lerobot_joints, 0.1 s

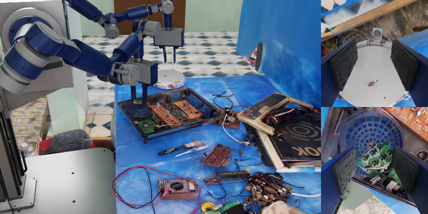R joints -44 127 55 -49 4 105 6, 337 81 80, 0 0 -100, 70 -71 0, 46. L joints -140 -77 112 -59 -21 99 -72, 585 482 87, 10 7 -99, 88 -48 6, 43. Camera 120 -1101 704, 22 85 -48, 97 -25 1
{"right_j1.pos": -44.5, "right_j2.pos": 126.7, "right_j3.pos": 54.7, "right_j4.pos": -49.4, "right_j5.pos": 4.3, "right_j6.pos": 105.3, "right_j7.pos": 5.7, "right_grip.pos": 53, "left_j1.pos": -140.0, "left_j2.pos": -77.0, "left_j3.pos": 112.0, "left_j4.pos": -58.9, "left_j5.pos": -20.9, "left_j6.pos": 99.0, "left_j7.pos": -72.2, "left_grip.pos": 50}

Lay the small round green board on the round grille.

{"right_j1.pos": -43.8, "right_j2.pos": 127.1, "right_j3.pos": 55.2, "right_j4.pos": -48.4, "right_j5.pos": 4.2, "right_j6.pos": 105.1, "right_j7.pos": 5.6, "right_grip.pos": 34, "left_j1.pos": -140.0, "left_j2.pos": -76.9, "left_j3.pos": 112.1, "left_j4.pos": -59.1, "left_j5.pos": -21.0, "left_j6.pos": 99.1, "left_j7.pos": -72.0, "left_grip.pos": 49}
